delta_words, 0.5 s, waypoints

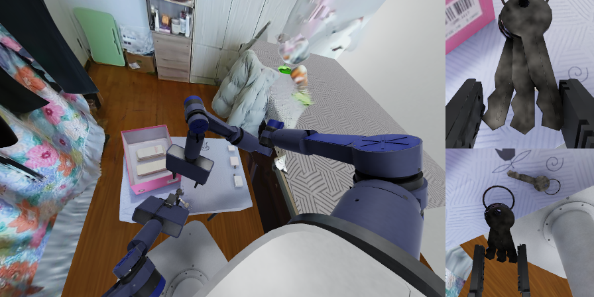R 1 567 224, -4 99 -14, 94 -1 -33, 81. L -32 632 163, 21 74 64, 95 0 -30, 30. Base. Head -40 62. Camera 745, 21 80 56, 97 -25 0

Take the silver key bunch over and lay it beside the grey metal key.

R right 8 up 17 away 18 tipaway 0 open 1 L left 20 down 18 near 10 tipnear 1 tipleft 1 close 11 B500500500
